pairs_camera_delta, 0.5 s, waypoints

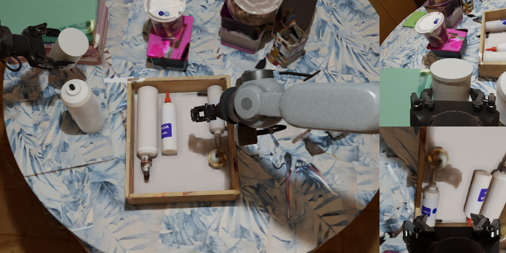R 52 -32 1030, -25 4 97, -96 13 -25, 88. L -308 -195 1022, 58 -9 81, 25 97 -8, 72. Camera 1066, 0 -38 -93

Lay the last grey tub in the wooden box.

R: position x=+150 y=-6 z=-2 rotation rx=+5.4 ry=+1.5 rz=-8.6 grip=+1 | L: position x=+102 y=+34 z=-42 rotation rx=+3.8 ry=-11.9 rz=+31.4 grip=-41
